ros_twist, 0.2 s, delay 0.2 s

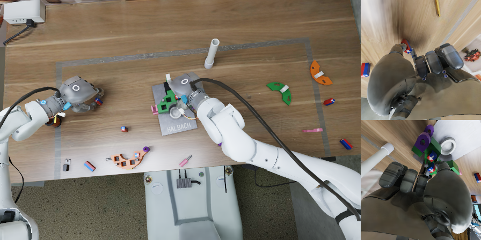R 553 17 107, 1 1 -100, -100 -9 -1, 22, tips -53 -145 234, -52 -173 233, -27 -142 136, -6 -143 132, 16 -145 128. L 592 322 34, 4 -2 -100, 86 -51 4, 13, tips -44 158 223, -45 181 225, -21 153 128, -1 156 123, 20 157 118. Camera 347 29 888, 16 -2 -99, -11 -99 0

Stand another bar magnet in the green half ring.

right_twist: {linear: {x: -0.006, y: -0.015, z: 0.134}, angular: {x: -0.01, y: 0.01, z: 0.00}}
right_gripper: {position: 0.025}
right_thumb: {thumb_x: 0.000, thumb_y: 0.000, thumb_z: 0.000}
right_index: {index_x: 0.000, index_y: 0.000, index_z: 0.000}
right_middle: {middle_x: 0.000, middle_y: 0.000, middle_z: 0.000}
right_ring: {ring_x: 0.000, ring_y: 0.000, ring_z: 0.000}
right_little: {little_x: 0.000, little_y: 0.000, little_z: 0.000}
left_twist: {linear: {x: -0.008, y: -0.049, z: 0.120}, angular: {x: 0.00, y: 0.01, z: 0.07}}
left_gripper: {position: 0.000}
left_thumb: {thumb_x: 0.000, thumb_y: 0.000, thumb_z: 0.000}
left_index: {index_x: 0.000, index_y: 0.000, index_z: 0.000}
left_middle: {middle_x: 0.000, middle_y: 0.000, middle_z: 0.000}
left_ring: {ring_x: 0.000, ring_y: 0.000, ring_z: 0.000}
left_little: {little_x: 0.000, little_y: 0.000, little_z: 0.000}
